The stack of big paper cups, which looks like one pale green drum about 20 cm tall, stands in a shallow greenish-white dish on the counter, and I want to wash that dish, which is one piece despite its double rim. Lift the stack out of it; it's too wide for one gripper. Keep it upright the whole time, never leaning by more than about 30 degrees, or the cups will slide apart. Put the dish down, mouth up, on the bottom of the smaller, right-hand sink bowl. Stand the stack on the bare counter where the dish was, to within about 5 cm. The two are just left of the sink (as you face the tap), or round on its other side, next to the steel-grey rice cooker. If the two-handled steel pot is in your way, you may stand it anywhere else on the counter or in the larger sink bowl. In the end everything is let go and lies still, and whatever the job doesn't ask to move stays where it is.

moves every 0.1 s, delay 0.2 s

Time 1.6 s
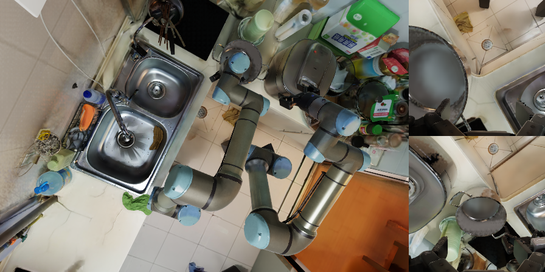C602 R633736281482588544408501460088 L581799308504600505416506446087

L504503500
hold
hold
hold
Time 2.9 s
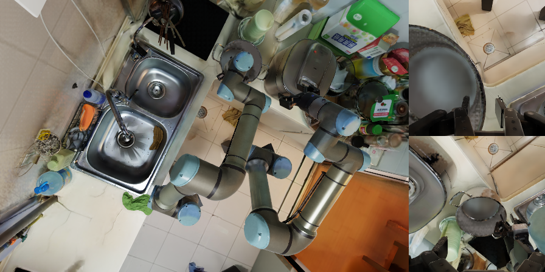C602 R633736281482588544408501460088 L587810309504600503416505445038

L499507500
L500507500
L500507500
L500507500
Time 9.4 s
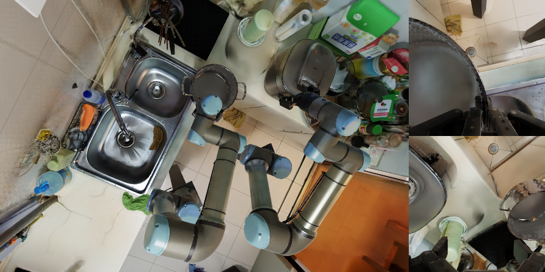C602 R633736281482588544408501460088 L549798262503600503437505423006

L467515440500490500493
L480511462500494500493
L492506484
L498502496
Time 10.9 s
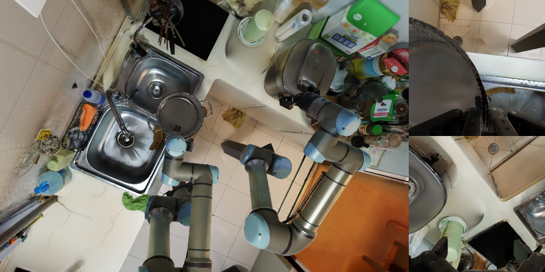C602 R633736281482588544408501460088 L515805228502600505468505405006

L423513445500470501493
L434512443500472501493
L448511446500476500493
L462509455500481500493
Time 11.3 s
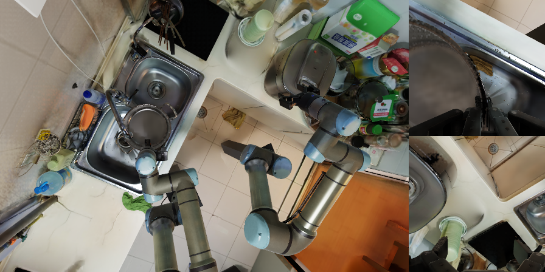C602 R633736281482588544408501460088 L483810208499600505509505401006

L478506471500488500493
L491503487500495500493
L498501497
hold
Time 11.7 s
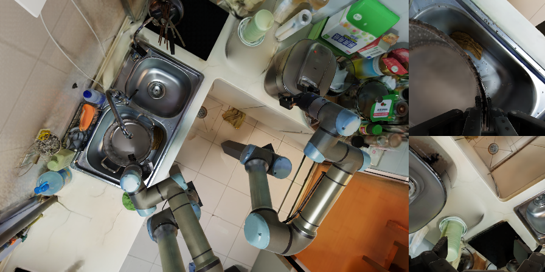C602 R633736281482588544408501460088 L473813196499600505526505404006

hold
hold
L499503501
L497511502
L494522504
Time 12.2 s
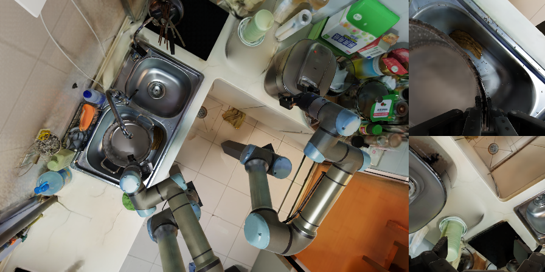C602 R633736281482588544408501460088 L473813195499600505527505404006

L491533505500499500493
L490542505
L490550502500498500493
L491554498
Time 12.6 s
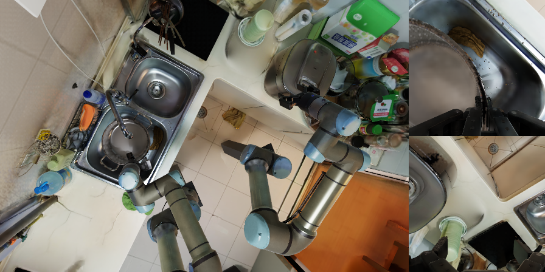C602 R633736281482588544408501460088 L470823197498600505527505404006

L492556494500498500493
L494554489
L497551486500498500493
L499546483
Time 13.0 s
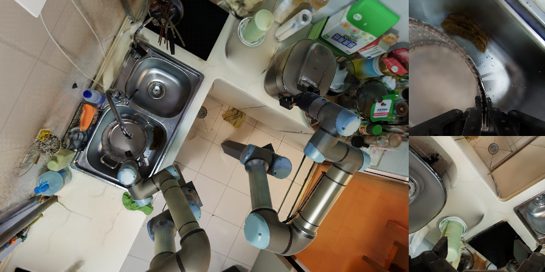C602 R633736281482588544408501460088 L466843196498600505529506405006

L501540483
L502532483499499499493
L502524486
L501514491
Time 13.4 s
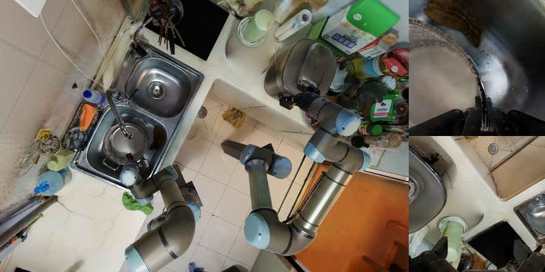C602 R633736281482588544408501460088 L466857191498600505530506405006

L501506496
hold
hold
hold
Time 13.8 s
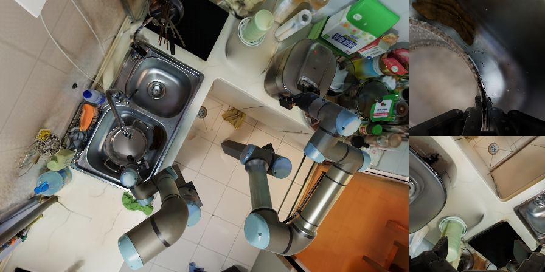C602 R633736281482588544408501460088 L466862188499600505531505405006

hold
L501503500
L500505500
L500507500
L500506500
L500505500
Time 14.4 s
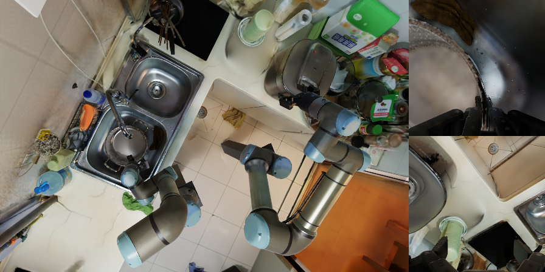C602 R633736281482588544408501460088 L467863188499600505531505405006

L500504500
L500504500
L500504500
L500504500
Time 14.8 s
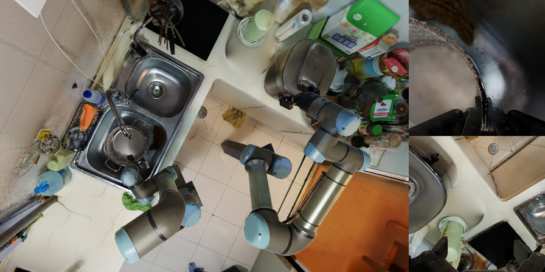C602 R633736281482588544408501460088 L467865188499600505531505405006

L500503500
L500503500
L500503500
L500503500
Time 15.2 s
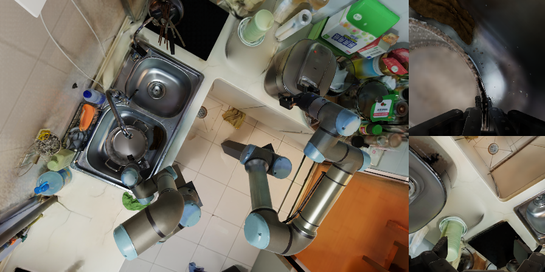C602 R633736281482588544408501460088 L467866188499600505531505405006

L500503500
L500503500
L500503500
L500503500
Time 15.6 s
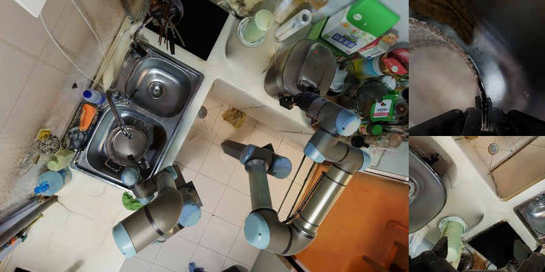C602 R633736281482588544408501460088 L467867188499600505531505405006

L500503500
L500503500
hold
hold
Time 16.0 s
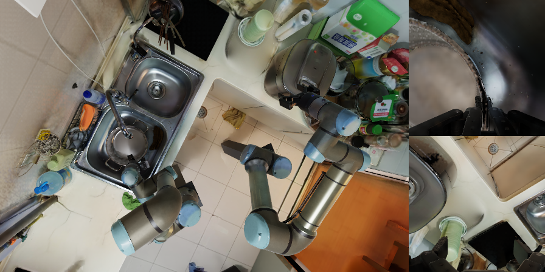C602 R633736281482588544408501460088 L467868188499600505531505405006

hold
hold
hold
L499500500500500500531
L499500500500500500531
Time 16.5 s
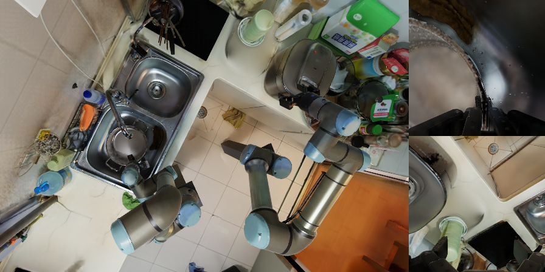C602 R633736281482588544408501460088 L467868188499600505531505405006

L500500500500500500531
L501500499500500500520
L501494499500500500507
L501488499
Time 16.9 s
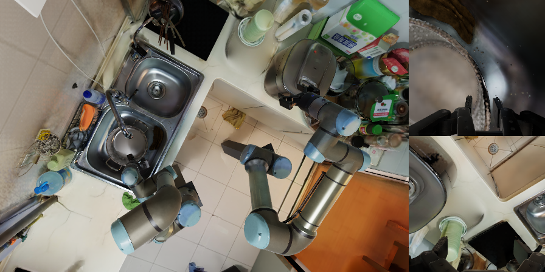C602 R633736281482588544408501460088 L466868188499600505531505405034

L501486499
L501487498
L501486498
L500486498
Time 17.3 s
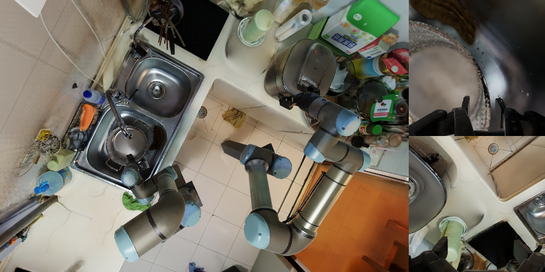C602 R633736281482588544408501460088 L467864188498600505531505405037

L500486499
L500486499
L501486499
L501492499
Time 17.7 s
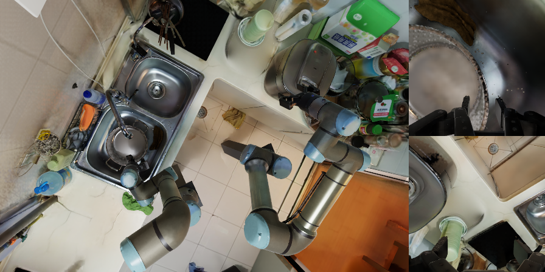C602 R633736281482588544408501460088 L467859188498600505531505405037

L501497499
hold
hold
R501499502499501500500
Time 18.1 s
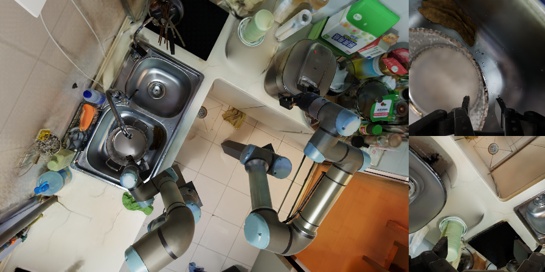C602 R633736281482588544408501460088 L467856188498600505531505405037

R503496508498503502500
R505492517496506503500
R508488527493509505500
R511487537490512506500
R514488547488515507500
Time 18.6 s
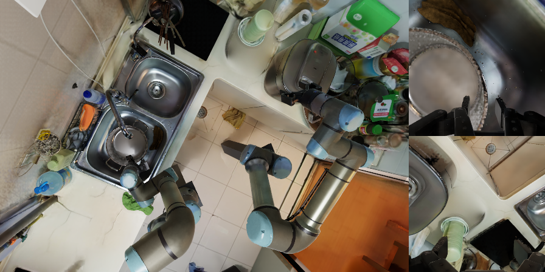C602 R634734285482589542406498465088 L467856188499600505531505405037

R515492556487518508500
R515497564486520507500
R514504571485522507500
R513513577484522506500
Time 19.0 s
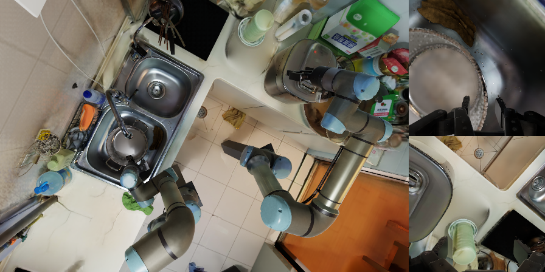C602 R639730303481593531402485485088 L467856188499600505531505405037

R511523581483523505500
R509533582483524504500
R505543580483524502500
R502551577484524501500
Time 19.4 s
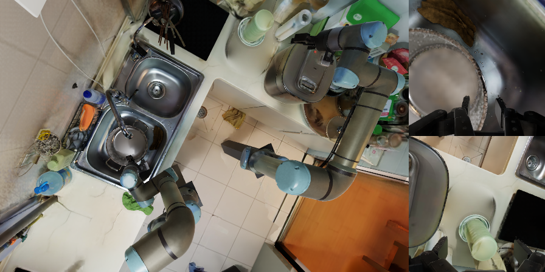C602 R644736332481597517404478518088 L467856188499600505531505405037

R498558572484522499500
R496562564485521499500
R494564556487519498500
R492562547488518497500
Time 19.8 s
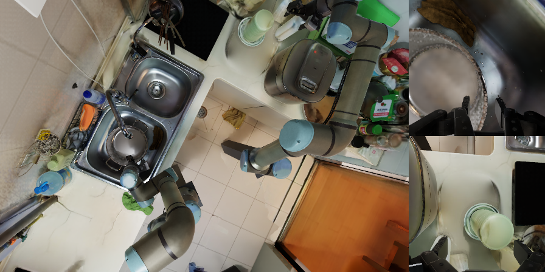C602 R645757362484599500416486552088 L467856188499600505531505405037

R492557538490515497500
R492549529492512497500
R494537520494509498500
R495523511496505498500
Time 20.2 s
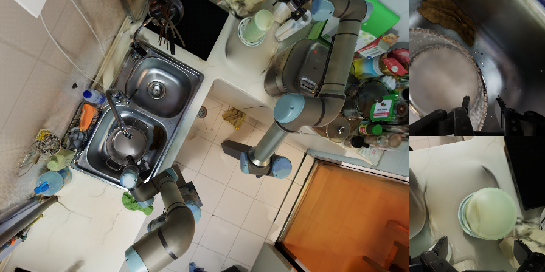C602 R642776376486599491427496568088 L467856188499600505531505405037

R498510504
R499503501
hold
hold
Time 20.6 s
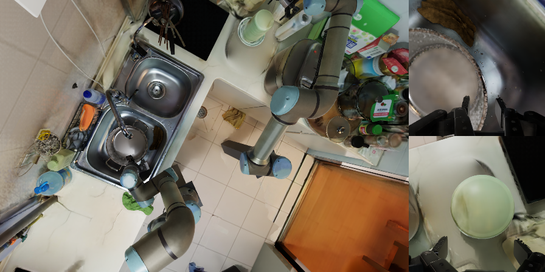C602 R641784380488598488431500573088 L467856188499600505531505405037

hold
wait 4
L503497511501504500500
L512488538503517500500
L528476572505533501500
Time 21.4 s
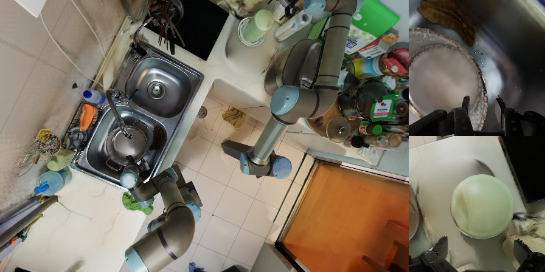C602 R641784380488598488431500573088 L467856188499600505531505405037

L547464594507544501500
L562459595507547501500
L564460580507542500500
L548471551505529500500
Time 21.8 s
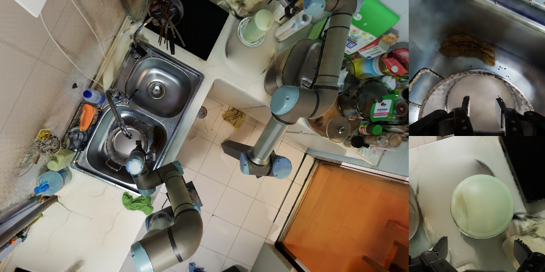C602 R641784380488598488431500572088 L482845218502599512483512402037

L523486523502513500500
L506496506500503501500
hold
hold
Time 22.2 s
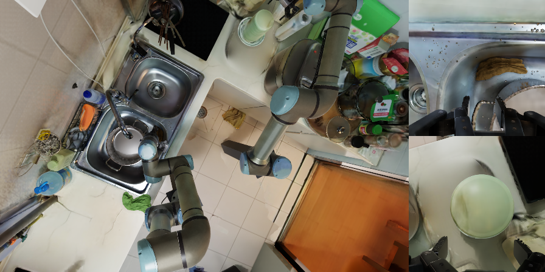C602 R641784380488598488431500573088 L494838231505599515459516410037

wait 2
L501499505501502500500
L504495519502505500500
L509490540505511500500
L516484561507516500500
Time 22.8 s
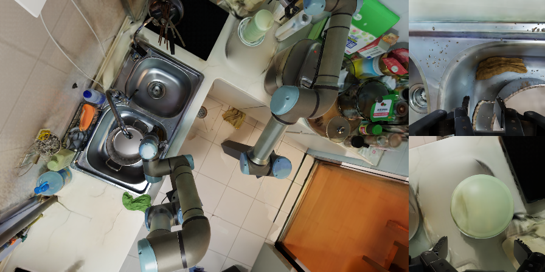C602 R641784380488598488431500573088 L494838232505599516458516411037

L524479578509521501500
L534473593511525502500
L544470603513529503500
L555467610515533503500
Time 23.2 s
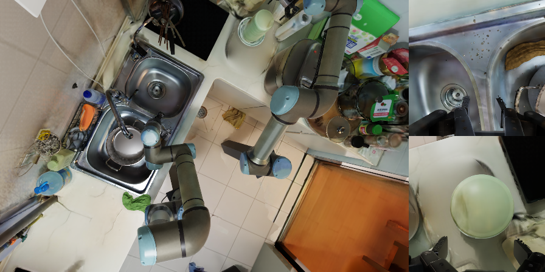C602 R641784380488598488431500573088 L500831255508597523440524424037

L566464615516535503500
L577461613517536504500
L587460609519537505500
L596459601520537505500
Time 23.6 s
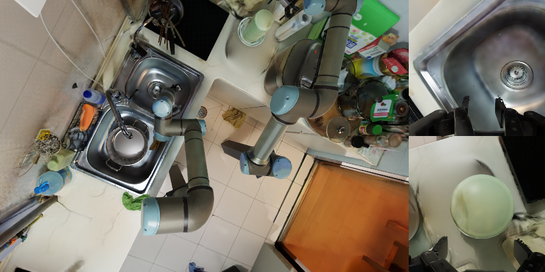C602 R641784380488598488431500573088 L521818296517592536414532460037

L603459593521537505500
L607460582521536506500
L608462570521534506500
L605464557520531506500
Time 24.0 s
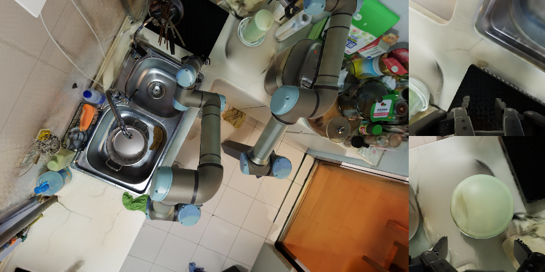C602 R641784380488598488431500573088 L557803332532582548405529512037

L599467545519528505500
L591472534518525504500
L579476524516522503500
L566480516513518503500
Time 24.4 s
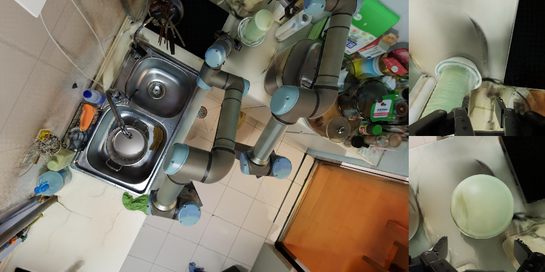C602 R641784380488598488431500573088 L594789353546572552417514554037

L548486510510513503500
L530493506506508502500
L512498503503503500500
L504500501
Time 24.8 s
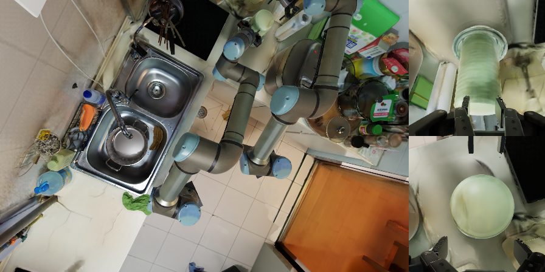C602 R641784380488598488431500573088 L617782359555565552430501572037

hold
hold
hold
hold
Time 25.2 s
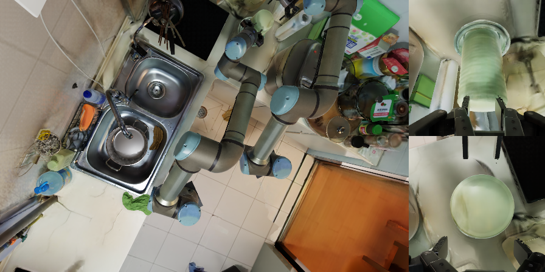C602 R641784380488598488431500573088 L619781359556564553431500573037

L500501500500500500540
L500501500500500500540
L500500500500500500540
L500500500500500500536
R500504500 L501505503500500500523
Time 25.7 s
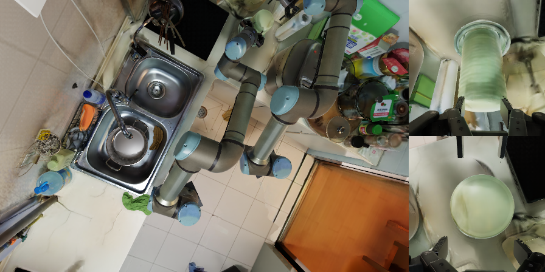C602 R641784380488598488431500573088 L619781359556564553431500573058

R499509500 L502511505500500500510
R499509500 L503511505
R499508500 L503509505
R499507500 L503509505
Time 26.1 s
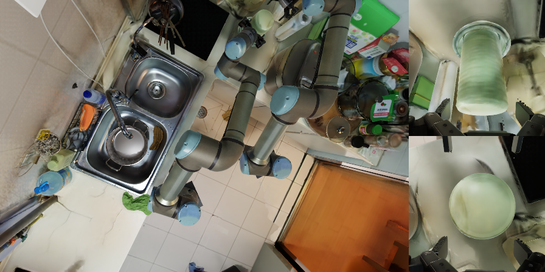C602 R641787380488598487431501572088 L619785361556564553431500573087

R499508499 L502509505
R499505499 L502508505
R499505499 L503507505
R498505499 L503508505
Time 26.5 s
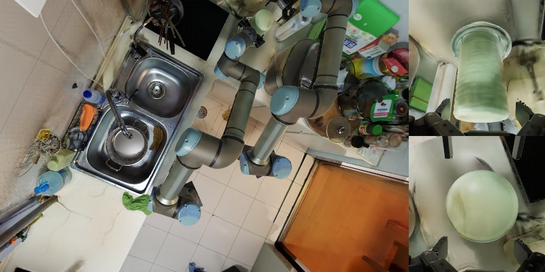C602 R640790380488598487431501572088 L620788362556564553431500573087

R498504499 L503506504
R498503498 L503505504
R498502498 L503504503
R498502498 L502505503
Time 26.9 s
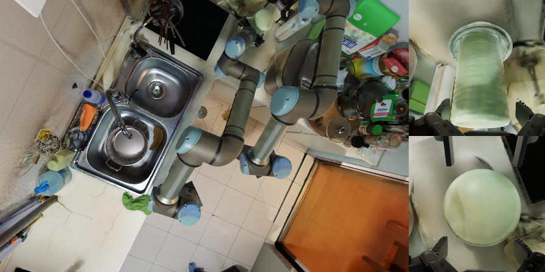C602 R640792380488598487431501572088 L621791363556564553431500573087

R498502499 L502504503
R499502499 L502503503
R499501499 L502503503
R499500499 L502502502
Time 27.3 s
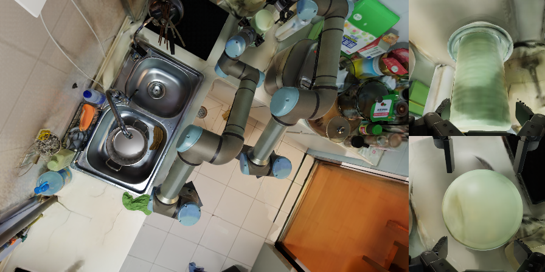C602 R639793379488598487431501572088 L622792364556564553431500573087

R498500499 L502502502
R498500499 L502501502
R499500499 L502501502
R499500499 L501501502
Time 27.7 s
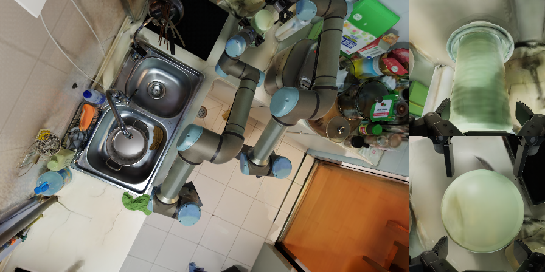C602 R639794379488598487431501572088 L623794365556564553431500573087

R499500499 L501501501
R499500499 L501502502
R499500499 L502501502
R498499499 L502501502
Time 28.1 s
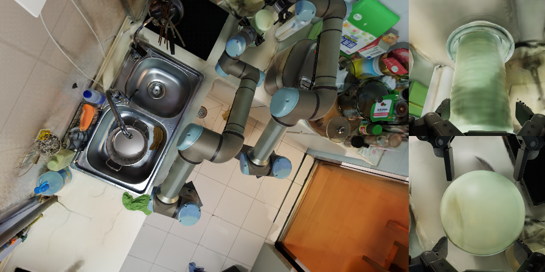C602 R639795379488598487431501572088 L623794366556564553431500573087

R498499499 L502501501
R499499499 L501502502
R499500499 L501501502
R499500499 L501501502
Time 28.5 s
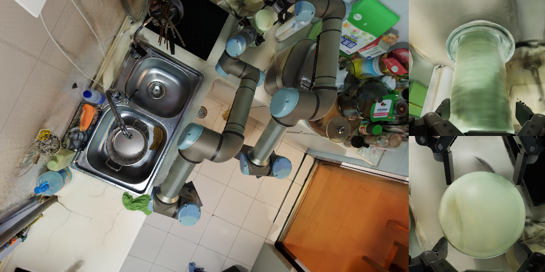C602 R638795378488598487431501572088 L624795366556564553431500573087

R499500499 L501501501
hold
hold
R500498500
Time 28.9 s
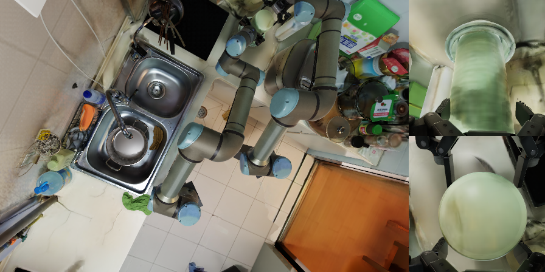C602 R638796378488598487431501572088 L624796366556564553431500573087

R500498500
hold
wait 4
R500500499500500500480 L500500500500500500480
R499500499500500500480 L500500500500500500480
